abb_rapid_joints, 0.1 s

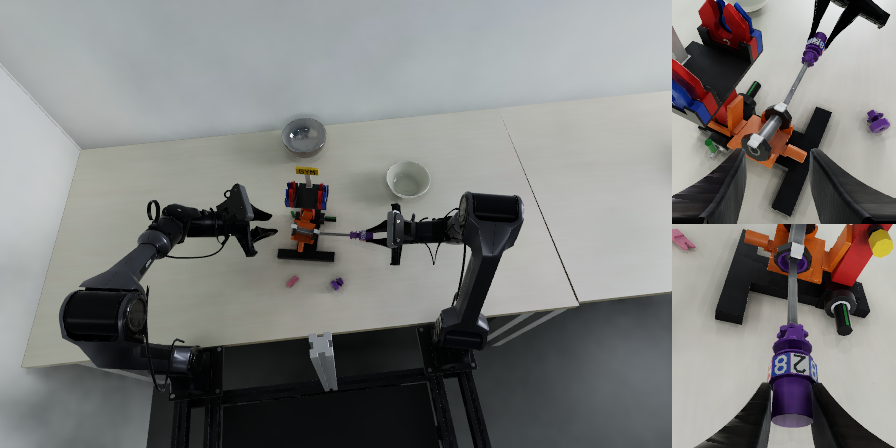R joints -9 118 -37 -93 -62 -1, 302 -159 58, 25 83 -50, 96 -14 26, 22. L joints -9 86 -46 -66 50 111, 296 103 182, 24 -73 -64, -96 -27 -6, 37. Camera -156 -33 998, 47 -3 -88, -9 -100 -1
T_ROB_R: MoveAbsJ [-8.6,117.5,-36.6,-92.6,-61.5,-0.9], vmax, fine, tool0;
T_ROB_R: g_MoveTo 21.6;
T_ROB_L: MoveAbsJ [-9.0,86.1,-45.9,-65.9,49.7,111.2], vmax, fine, tool0;
T_ROB_L: g_MoveTo 37.4;

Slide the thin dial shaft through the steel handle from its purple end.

T_ROB_R: MoveAbsJ [-9.4,117.7,-36.7,-93.1,-61.9,-1.3], vmax, fine, tool0;
T_ROB_R: g_MoveTo 0.0;
